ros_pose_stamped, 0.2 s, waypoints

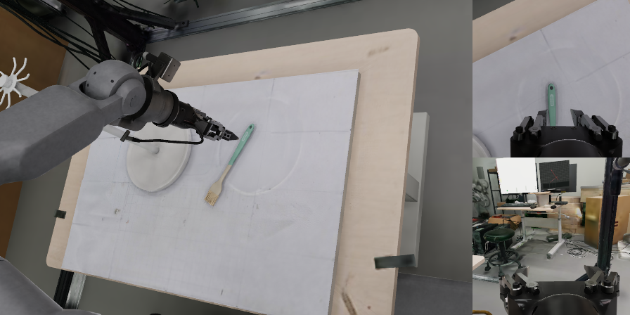R 419 -317 139, 93 27 -26, 28 -96 -1, 88. L 436 414 69, 5 -11 -99, -46 -89 7, 37. Camera 153 -212 869, 23 58 -78, 16 -81 -56
right_pose: {position: {x: 0.4187, y: -0.3168, z: 0.1386}, orientation: {x: -0.788, y: -0.107, z: -0.600, w: 0.090}}
right_gripper: {position: 0.0878}
left_pose: {position: {x: 0.4364, y: 0.4137, z: 0.0686}, orientation: {x: 0.970, y: -0.234, z: 0.039, w: 0.045}}
left_gripper: {position: 0.0371}

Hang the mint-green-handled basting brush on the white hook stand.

left_pose: {position: {x: 0.4237, y: 0.4247, z: 0.0606}, orientation: {x: 0.973, y: -0.228, z: -0.033, w: 0.001}}
